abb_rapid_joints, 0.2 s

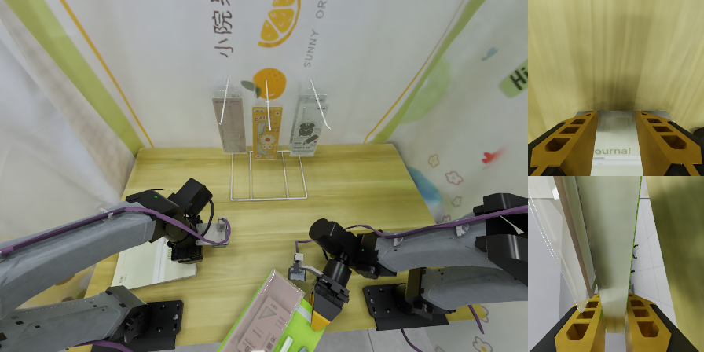R joints 58 90 18 15 -82 34, -31 -70 86, -80 59 -12, 8 -8 -99, 17. L joints -35 77 38 -47 4 50, 161 205 27, 2 -9 -100, -100 -8 -1, 43. Camera -14 54 620, 56 -7 -83, -7 -100 3
T_ROB_R: MoveAbsJ [58.0,89.6,17.6,14.7,-81.7,34.0], vmax, fine, tool0;
T_ROB_R: g_MoveTo 16.8;
T_ROB_L: MoveAbsJ [-35.0,76.9,37.7,-46.9,3.7,50.4], vmax, fine, tool0;
T_ROB_L: g_MoveTo 42.9;

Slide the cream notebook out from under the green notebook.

T_ROB_R: MoveAbsJ [51.8,89.6,16.4,19.3,-82.2,37.3], vmax, fine, tool0;
T_ROB_R: g_MoveTo 0.0;
T_ROB_L: MoveAbsJ [-30.7,69.2,40.9,-56.6,7.7,55.9], vmax, fine, tool0;
T_ROB_L: g_MoveTo 42.2;
